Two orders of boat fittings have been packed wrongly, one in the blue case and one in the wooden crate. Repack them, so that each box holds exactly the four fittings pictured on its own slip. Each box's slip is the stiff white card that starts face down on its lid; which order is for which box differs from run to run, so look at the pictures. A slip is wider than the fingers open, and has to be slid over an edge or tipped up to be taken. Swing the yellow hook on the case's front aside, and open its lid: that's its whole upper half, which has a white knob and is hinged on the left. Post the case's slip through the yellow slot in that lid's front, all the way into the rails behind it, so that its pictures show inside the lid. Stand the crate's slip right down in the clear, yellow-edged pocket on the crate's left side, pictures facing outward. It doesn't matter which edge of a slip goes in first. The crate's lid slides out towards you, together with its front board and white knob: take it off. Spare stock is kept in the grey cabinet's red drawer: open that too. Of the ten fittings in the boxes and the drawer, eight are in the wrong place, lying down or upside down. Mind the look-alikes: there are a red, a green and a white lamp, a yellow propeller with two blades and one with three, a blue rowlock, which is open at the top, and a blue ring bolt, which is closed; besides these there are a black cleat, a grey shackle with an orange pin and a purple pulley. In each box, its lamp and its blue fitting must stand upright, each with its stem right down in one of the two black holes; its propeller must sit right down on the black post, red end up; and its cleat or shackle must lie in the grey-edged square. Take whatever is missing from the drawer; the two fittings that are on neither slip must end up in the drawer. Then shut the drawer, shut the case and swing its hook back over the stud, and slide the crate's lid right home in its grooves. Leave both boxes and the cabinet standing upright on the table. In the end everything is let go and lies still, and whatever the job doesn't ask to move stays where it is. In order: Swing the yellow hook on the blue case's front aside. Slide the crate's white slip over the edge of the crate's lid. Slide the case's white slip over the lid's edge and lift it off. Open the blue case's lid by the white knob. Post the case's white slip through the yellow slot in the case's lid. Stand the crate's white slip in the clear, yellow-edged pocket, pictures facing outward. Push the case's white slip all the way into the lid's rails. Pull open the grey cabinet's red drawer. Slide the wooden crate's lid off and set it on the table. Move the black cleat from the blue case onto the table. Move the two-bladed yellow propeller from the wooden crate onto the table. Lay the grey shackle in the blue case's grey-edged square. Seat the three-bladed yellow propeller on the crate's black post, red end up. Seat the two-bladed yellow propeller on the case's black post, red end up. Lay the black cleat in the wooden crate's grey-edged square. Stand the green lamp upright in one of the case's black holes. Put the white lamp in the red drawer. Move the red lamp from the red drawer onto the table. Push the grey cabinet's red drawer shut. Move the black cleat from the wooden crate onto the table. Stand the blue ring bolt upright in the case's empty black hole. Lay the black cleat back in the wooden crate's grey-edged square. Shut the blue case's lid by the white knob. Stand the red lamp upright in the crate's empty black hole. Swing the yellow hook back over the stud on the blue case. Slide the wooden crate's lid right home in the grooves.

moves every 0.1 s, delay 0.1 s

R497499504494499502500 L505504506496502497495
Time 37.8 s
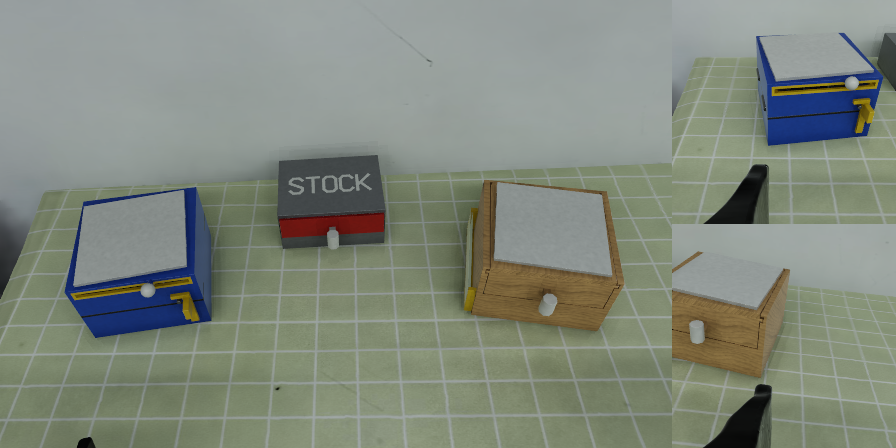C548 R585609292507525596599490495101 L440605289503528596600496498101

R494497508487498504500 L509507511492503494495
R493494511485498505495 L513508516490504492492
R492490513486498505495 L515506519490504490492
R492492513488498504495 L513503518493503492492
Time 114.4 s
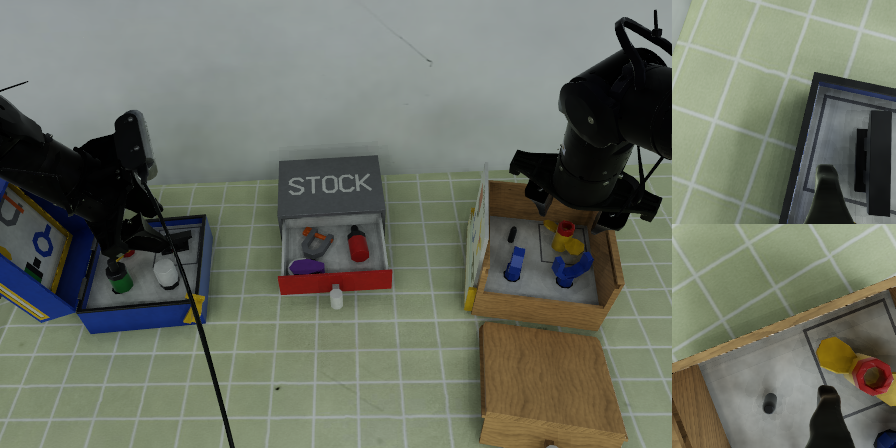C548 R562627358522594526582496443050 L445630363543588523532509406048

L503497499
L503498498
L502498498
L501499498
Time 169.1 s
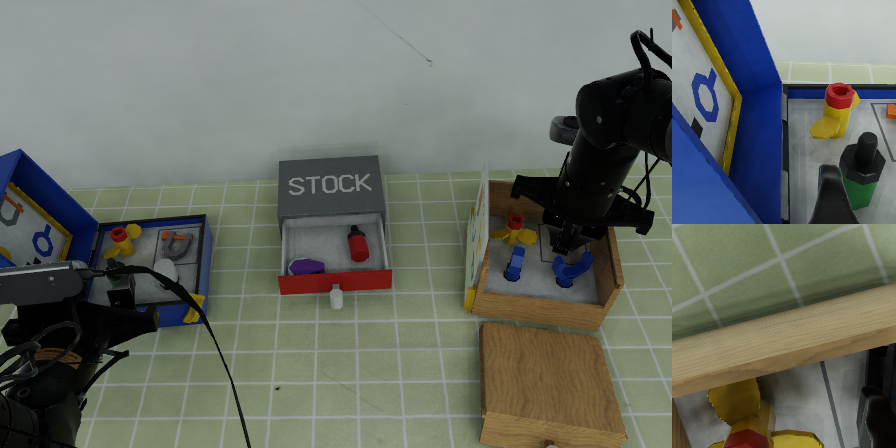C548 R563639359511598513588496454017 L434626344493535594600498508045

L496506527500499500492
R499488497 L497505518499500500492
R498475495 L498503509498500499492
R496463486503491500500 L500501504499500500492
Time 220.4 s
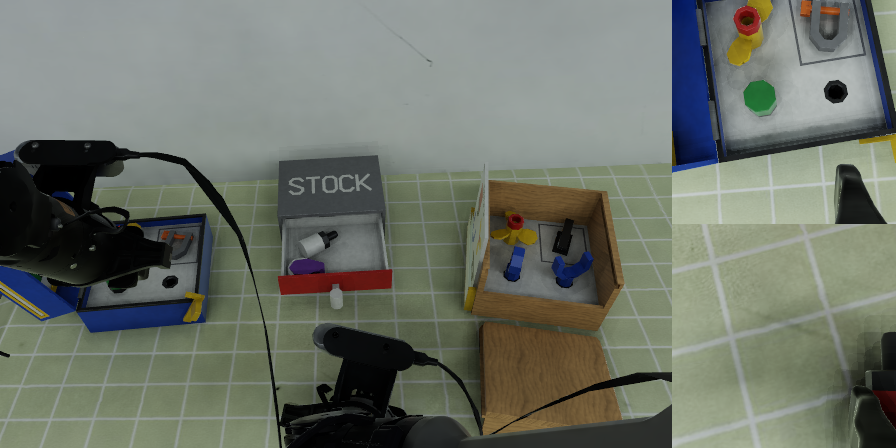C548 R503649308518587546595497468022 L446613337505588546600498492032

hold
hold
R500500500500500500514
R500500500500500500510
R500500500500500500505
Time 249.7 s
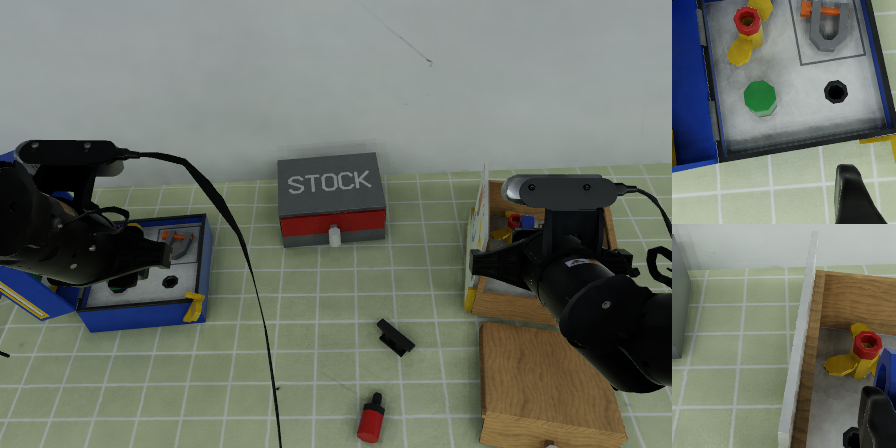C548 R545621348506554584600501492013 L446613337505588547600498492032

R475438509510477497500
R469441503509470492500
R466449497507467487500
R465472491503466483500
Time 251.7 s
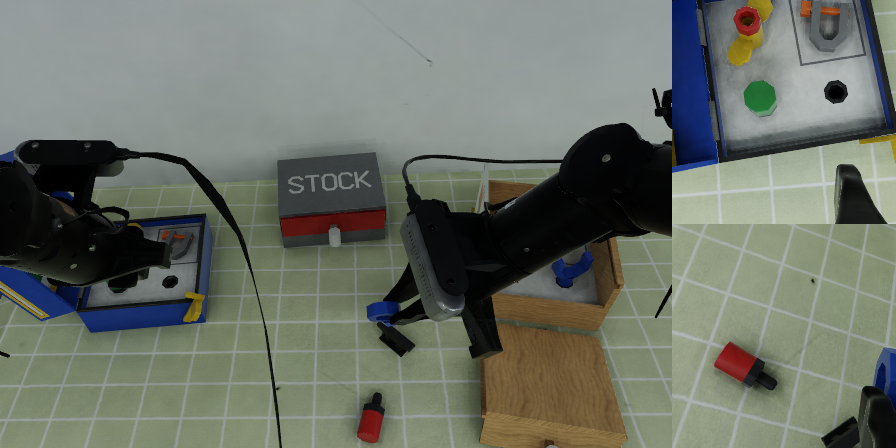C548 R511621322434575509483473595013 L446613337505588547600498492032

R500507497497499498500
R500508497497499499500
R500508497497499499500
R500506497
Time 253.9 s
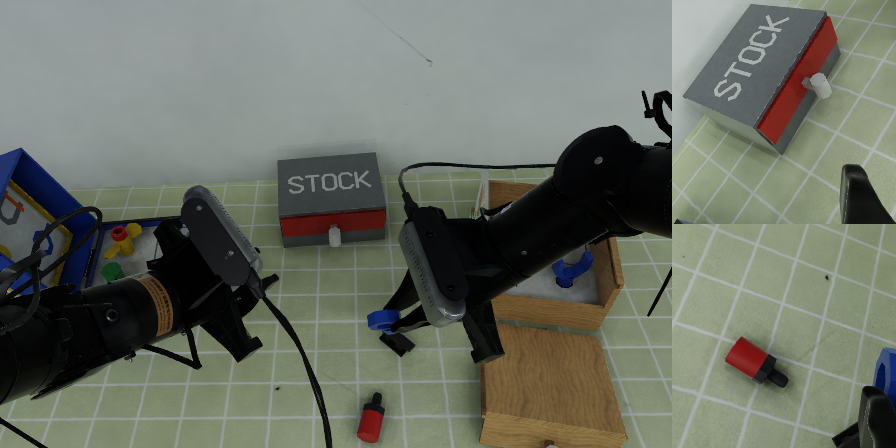C548 R512623321435576506480475595013 L480617337549556566556537426027

L546502459496541484500
L537497463495536485500
L529496468494531487500
L516497480495519492500
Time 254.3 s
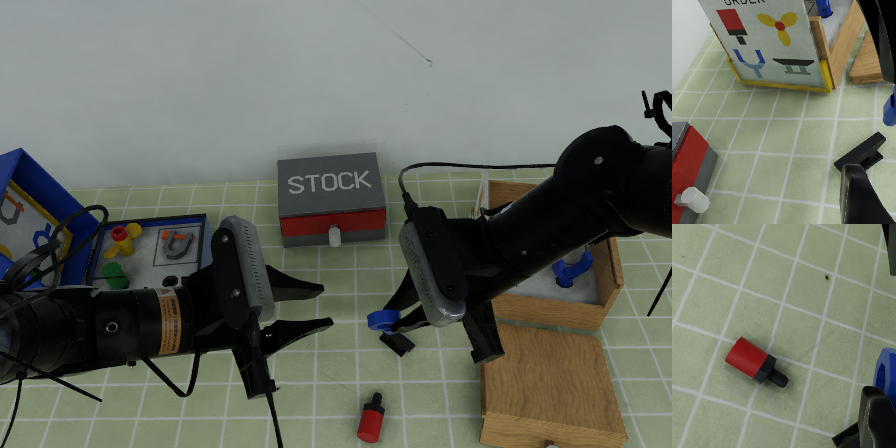C548 R512623321435576506480475595013 L497617323584544531520528406027

L507499490496509496500
L502501497498503498500
hold
hold
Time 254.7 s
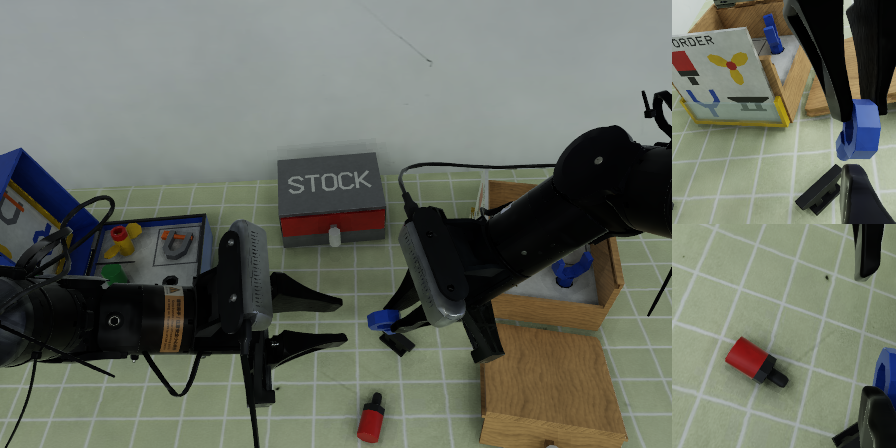C548 R512623321435576506480475595013 L499616319589541519509525404027

hold
hold
hold
hold
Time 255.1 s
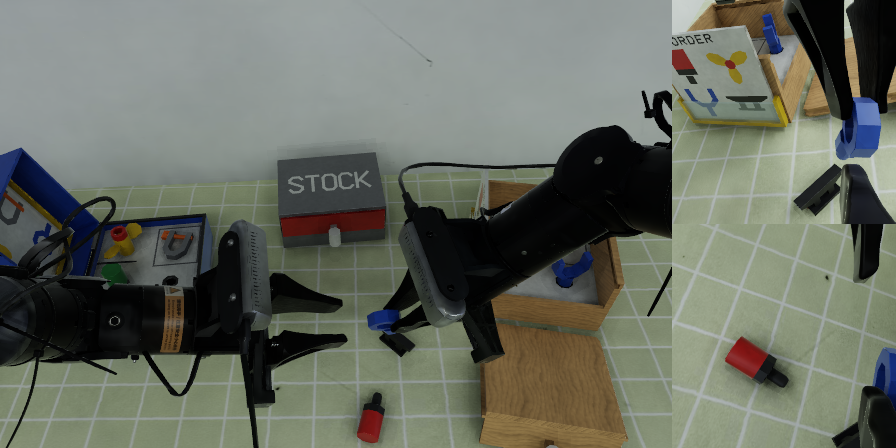C548 R512623321435576506480475595013 L499616319590540519509524403027

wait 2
L506503503501500500500
L512507505503501500500
L517509507
L521509506
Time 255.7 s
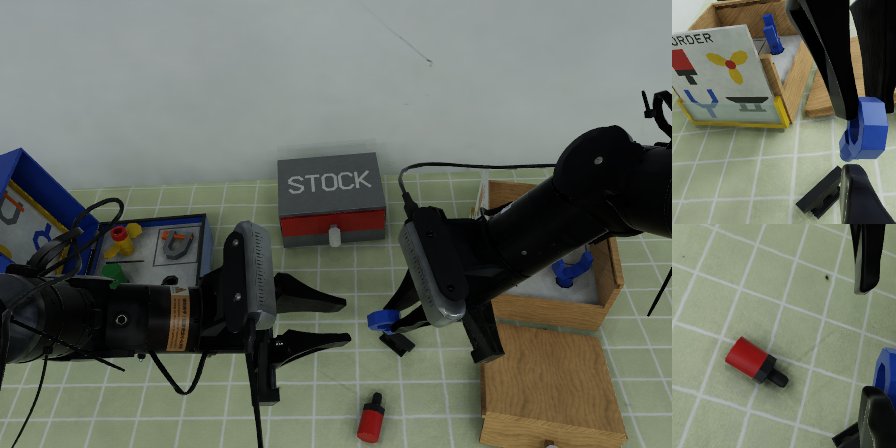C548 R512623321435576506480475595013 L501618320590539518509525404027

L521509506
L521510507
L513507505
L507504504
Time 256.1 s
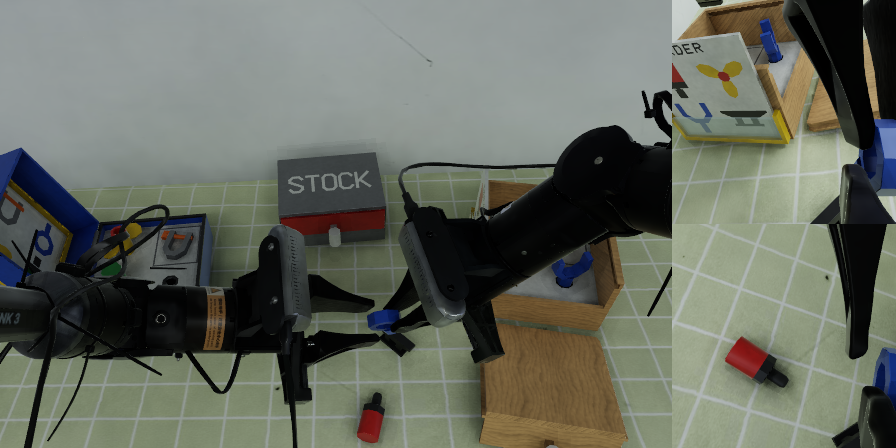C548 R512623321435576506480475595013 L507620321590539518508526404027

L502502503
L501502502
L501502501
L501502501
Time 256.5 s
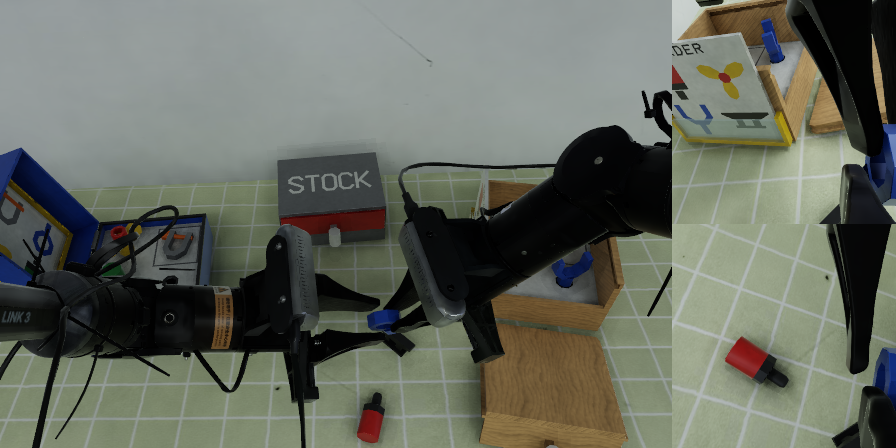C548 R512623321435576506480475595013 L508620322590539519508526404027

L501502501
hold
L500501500500499500495
L500500500500500500495
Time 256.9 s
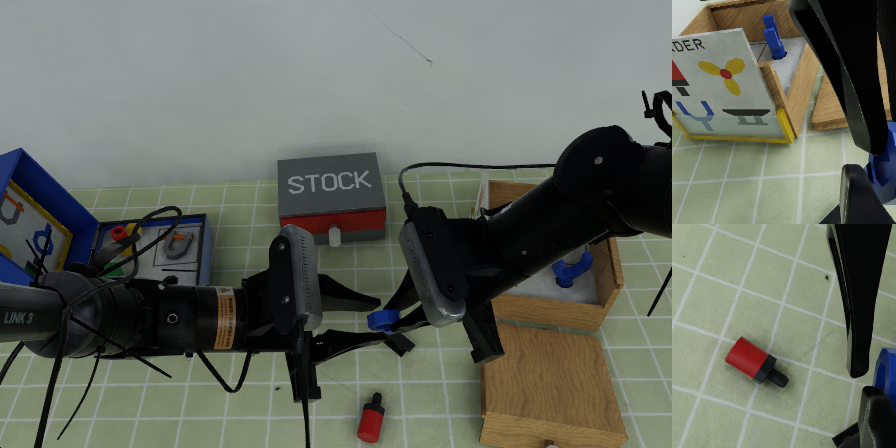C548 R512623321435576506480475595013 L509621322590540519509527404026

L500500499500500500492
L500501499500500500492
L500501499500500500492
L500501499499500500493
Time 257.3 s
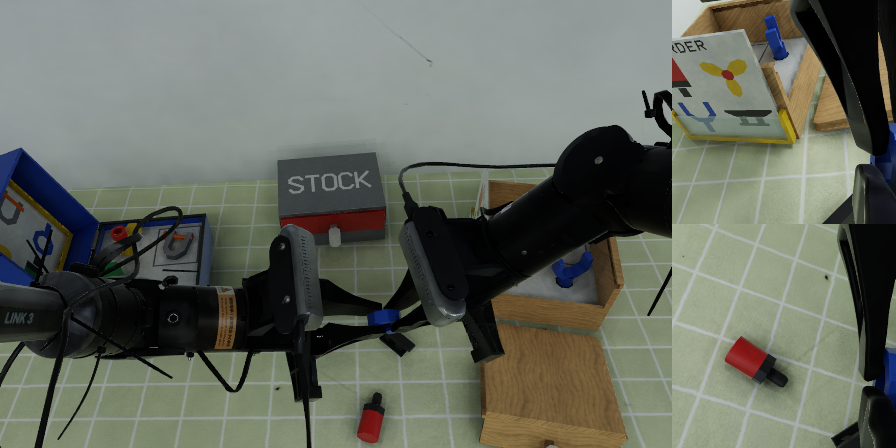C548 R512623321435576506480475595013 L509621322590539520509527404015

L499500500499500500495
L499500500499500500495
L499500500499500500495
L499500500499500500495
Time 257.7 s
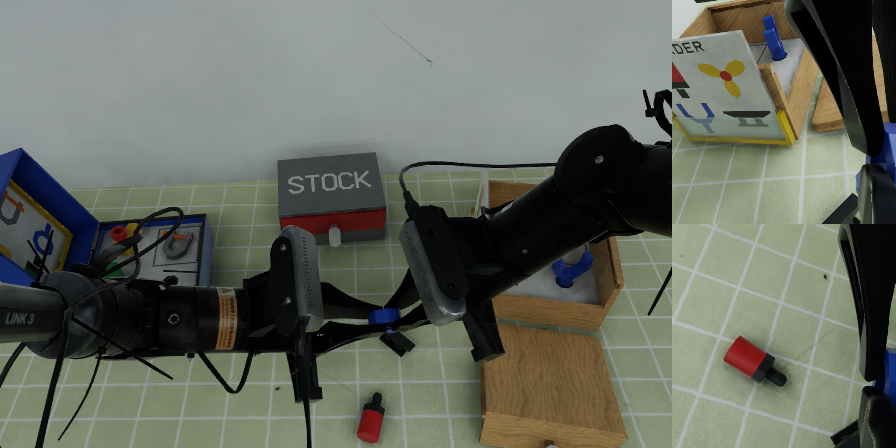C548 R512623322435576506481475595013 L509621322590539519509527404012

L500500500499500500506
hold
hold
hold
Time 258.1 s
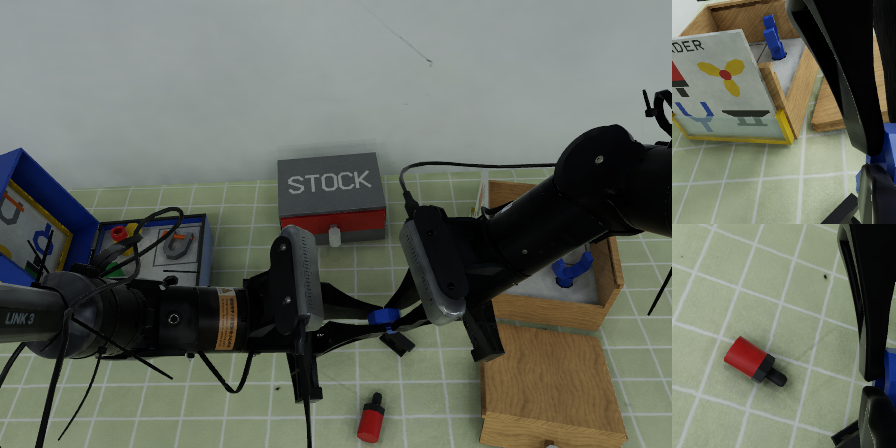C548 R512623321435576506481476595013 L509621322590539519509526404012

R500500500500500500514
R500500500500500500509
R508491500
R516482500
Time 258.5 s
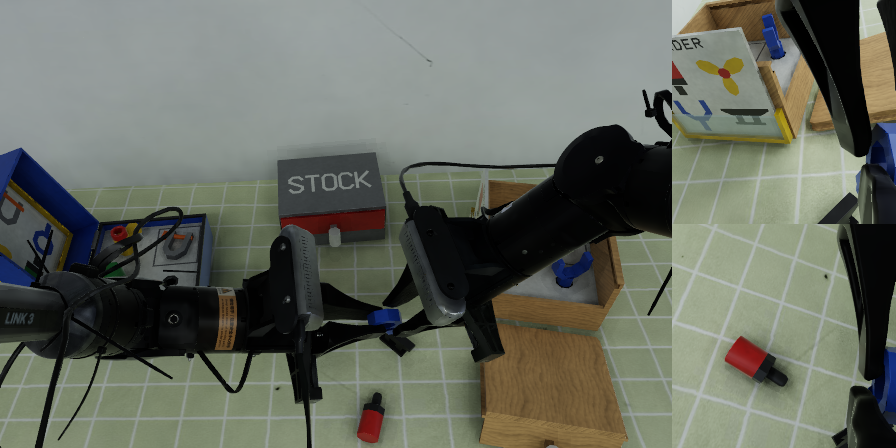C548 R512623321435576506481476595023 L509621322590540519509526404012

R521475499
R522471500
R515478501
R508486501
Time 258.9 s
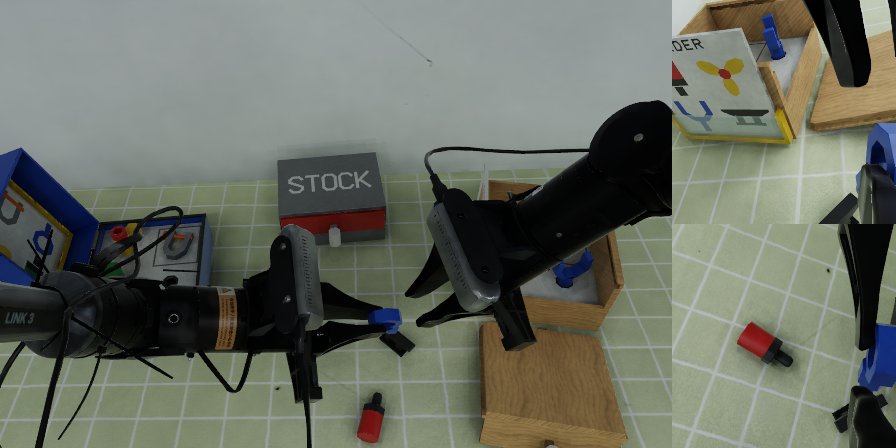C548 R518617321435576505480476595022 L509621322590540519509526404012

R503492501
R502494502
R501494502
R501493502
R501494502
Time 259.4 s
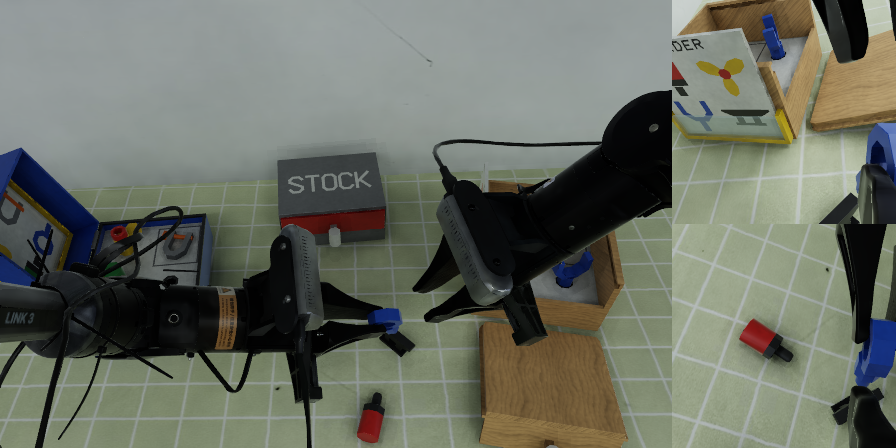C548 R519616321435576505480477595022 L509621322590540519509526404012

R501496501
hold
hold
hold
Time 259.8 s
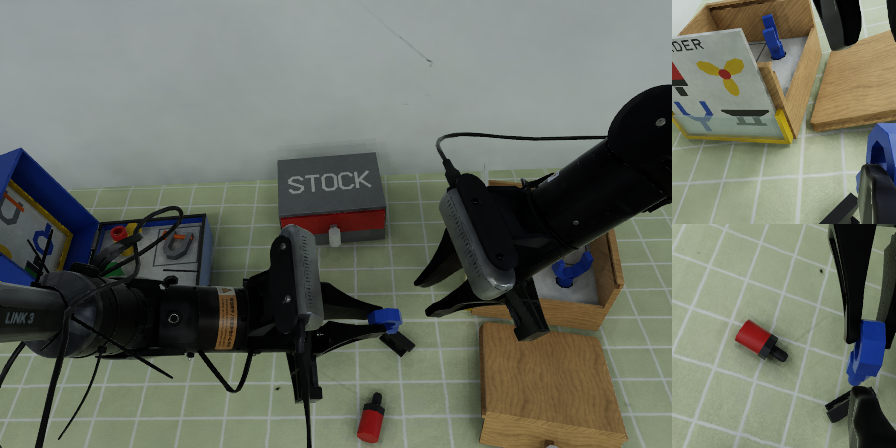C548 R519615321435576506481476595022 L509621322590540519509526404012

hold
R500515501494510493504 L486502509498490501500
R500530502488519487500 L472504519495481503500
R499541505485530482509 L454503529492469504500
R498547508484536480507 L442500536490462503500
R497545513487542482511 L435496537489458502500
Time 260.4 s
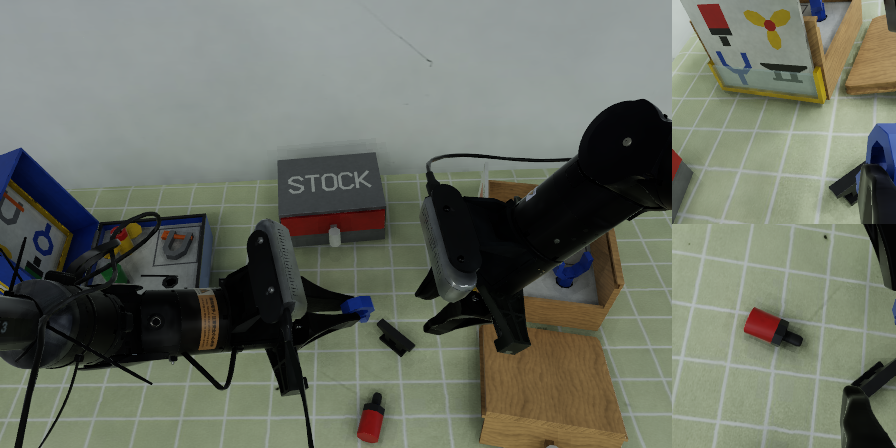C548 R519621320448585508499489599030 L500623328582545535527523407012

R495540516491545485508 L433494535490457500500
R492533519496546490510 L436494529490460499500
R490529521498547494507 L440495525491464498500
R490525520500542499508 L447497519492469497500
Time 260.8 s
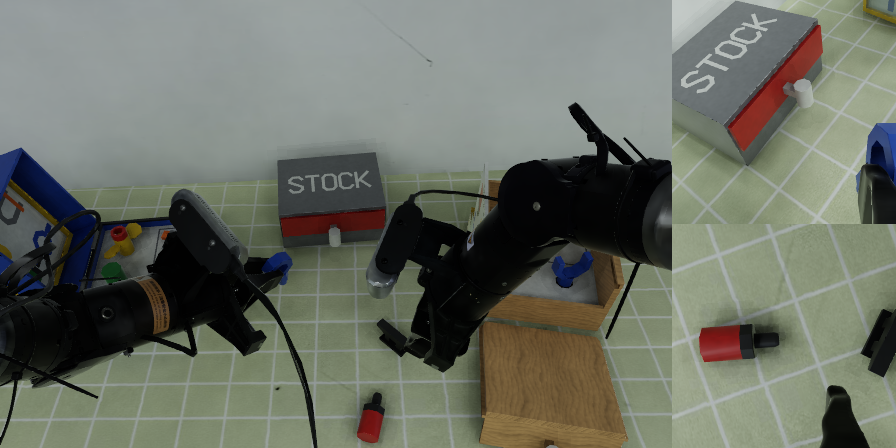C548 R518633323471594518545496589044 L480621341559551563565515426012

R491523518500537502505 L454498514492472496500
R493515512501522502500 L460500510493476496500
R495509507501511501500 L464500508493478496500
R495505504502502500500 L465502507493478496500
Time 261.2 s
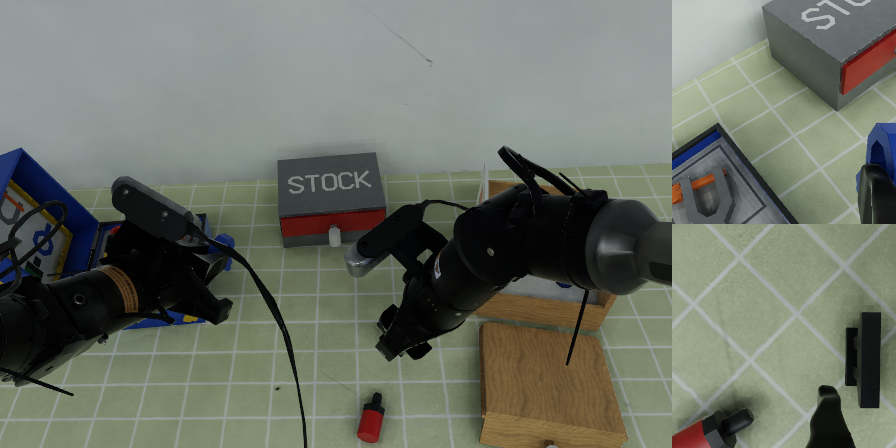C548 R515639328481595527576497565049 L465622346539556573584509447012

R495504503 L465502506493478495500
R495504502 L463504506493477494500
R495504502 L461506506492476494500
R497504501 L471510505494482495500
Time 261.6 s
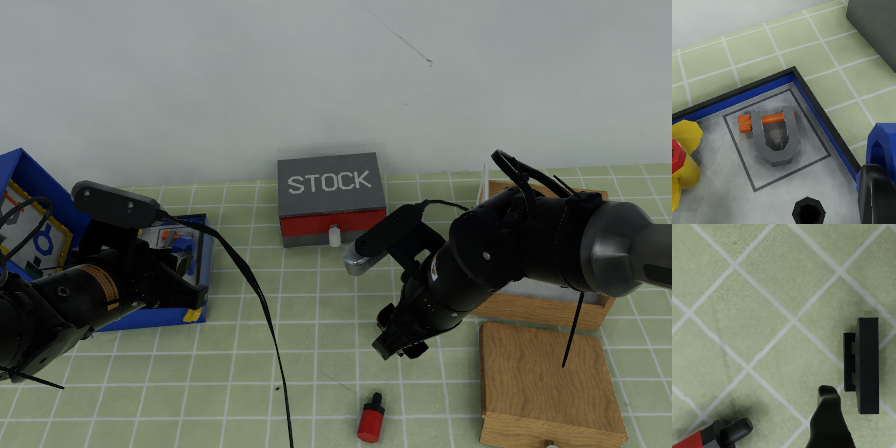C548 R515639328482594528576496565049 L453624348524562575595502468012

R498502501 L482515503496488496500
L492511501498494498500
L496505501500497499500
hold
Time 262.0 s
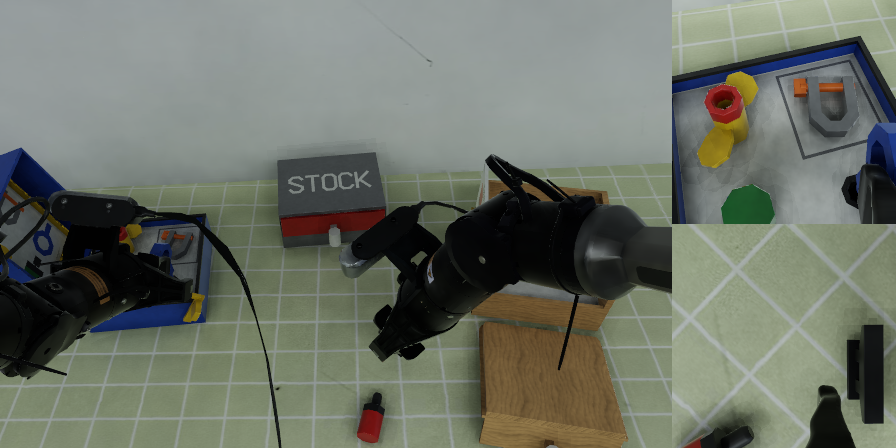C548 R514640328481594528576496565049 L447628350516565574598498481012

hold
hold
hold
R497509502500500500492 L501499498501500499490
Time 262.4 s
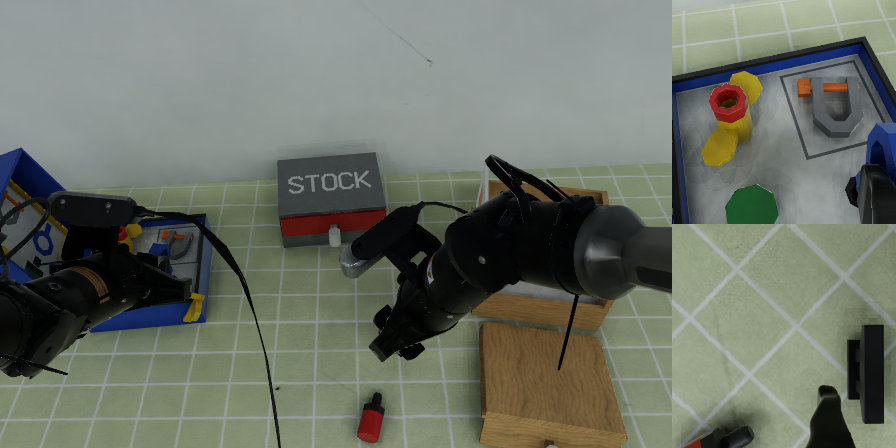C548 R514640328481594528576496565049 L447628350515565575598498482012

R495517505500500500492 L500500496
R493522507500499500485 L500501497
R493523508501499500485 L500502499
R495514505501499500485 L500502500
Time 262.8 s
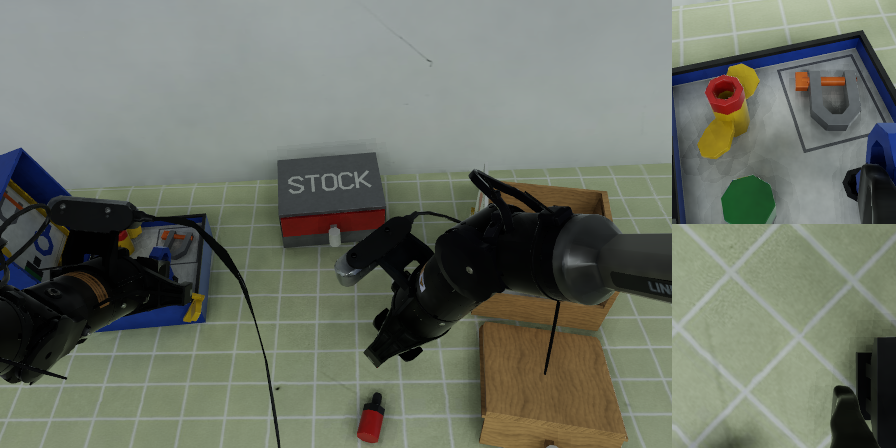C548 R513646330482594528576495565034 L447629349516565575598497482012

R496506503501499500489 L500504500
R498500502500499500494 L500505499
R499498501 L500505499
L500506499
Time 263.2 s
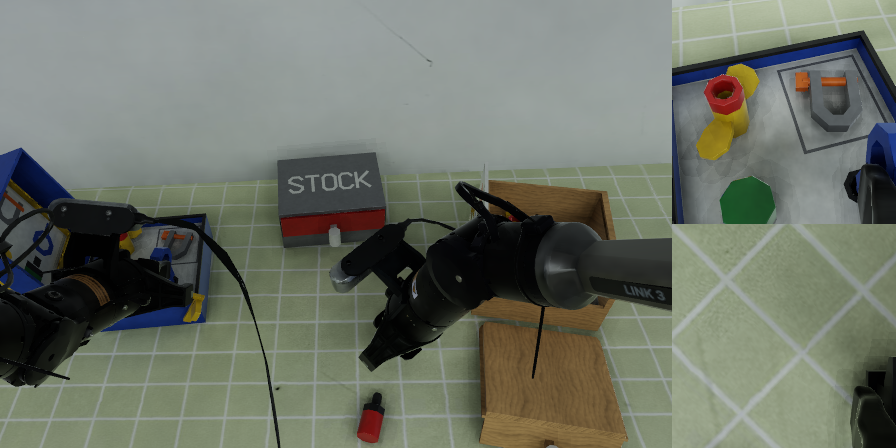C548 R512648331481594529575495566020 L447629349516564575598497482012

L500507499
R501500499500500500492 L500510500
R501500499500500500492 L501512501
R501500499500500500490 L501509501
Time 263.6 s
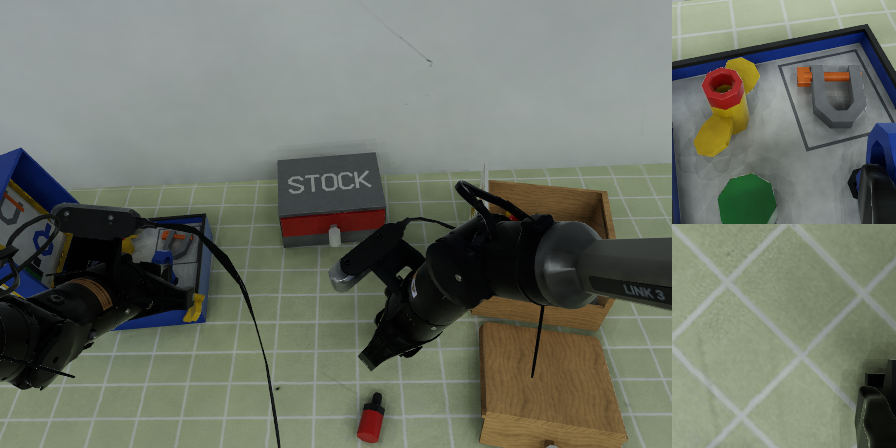C548 R512648331481594529575495566014 L447632350516564575598497482012

R501500500500500500491 L501504501
R500500499500500500493
R500500499500500500495
R500489499500500500495
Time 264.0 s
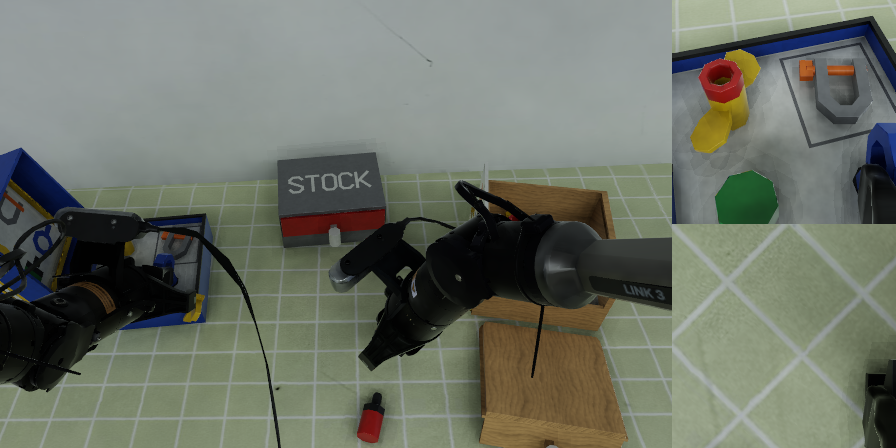C548 R512648331481594529575495566009 L447633350516564575598497482012

R501479499
R501471499
R500466501
R499474502
R499485502
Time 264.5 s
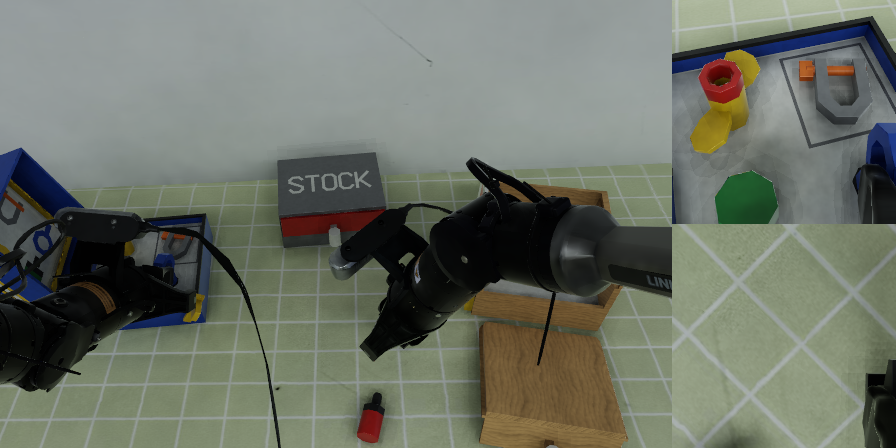C548 R512641330482594528575495566009 L447633350516564575598497482012

R500492502
R500494502
R500494502
R499494502
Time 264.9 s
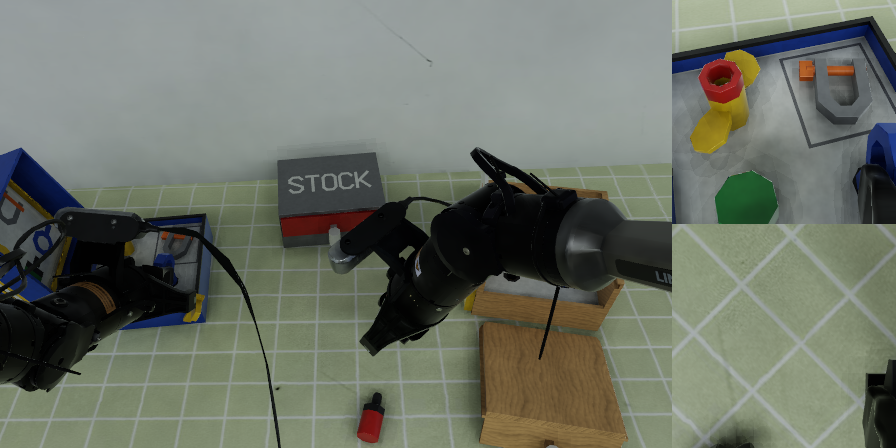C548 R512640330482594528574495567009 L447633350516564575598497482012

R499495502
R500496502
R500498501
hold
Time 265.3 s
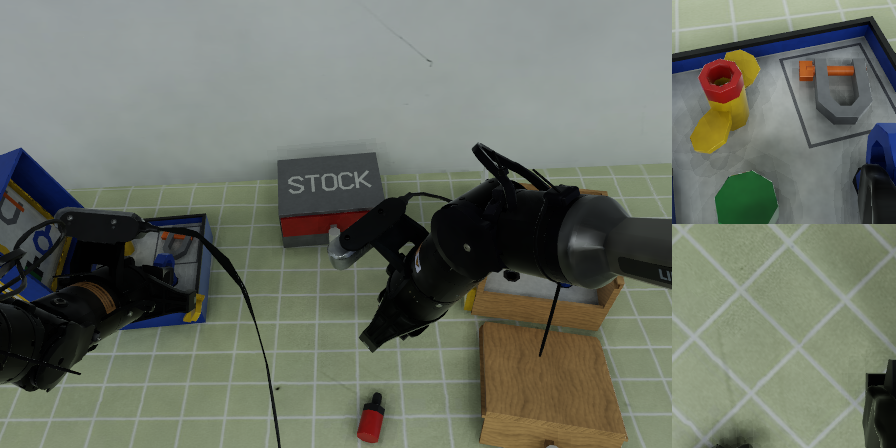C548 R512639331481594528575495566009 L447633350516564575598497482012

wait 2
R502499482495503501506 L500501499499500500514
R505498464491506502500 L500501499499500500510
R513497440485511502500 L500501499500500500507
R519497424480516502500 L500498500
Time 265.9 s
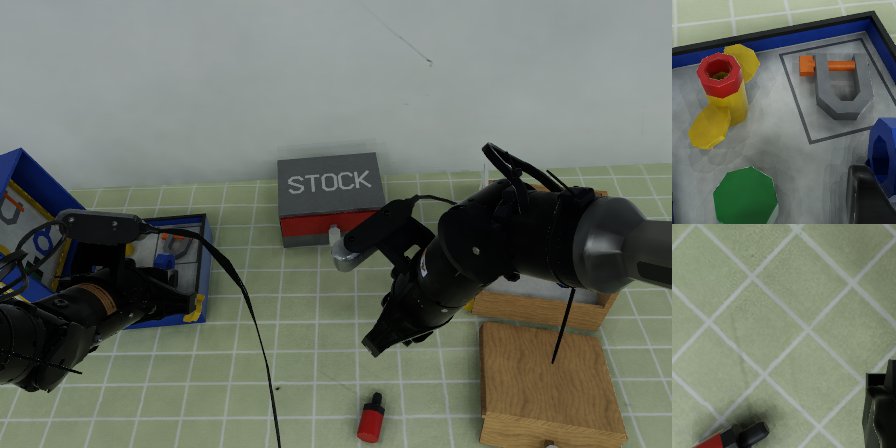C548 R513636325481595526577498564010 L447634350516564575598497482022

R531491440479524500500 L498490491
R539484461479531497500 L497482481
R543481502487533494500 L502477470502500500500
R545481531493533491500 L506475463504500499500
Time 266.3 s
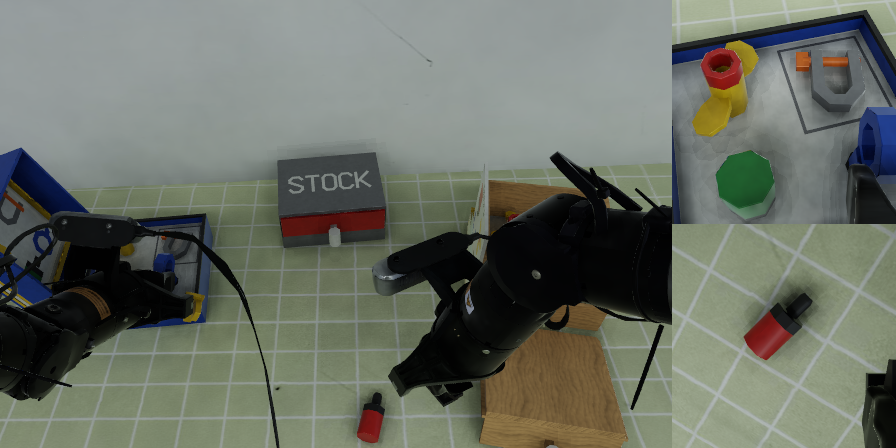C548 R521631309487599511591508541010 L447631346516564575598497482022

R542484549499529491500 L510479464505500499500
R540489553502526491500 L513482469506500499500
R537497547502523491500 L509487482505500499500
R534501542502520492500 L505491493504500499500
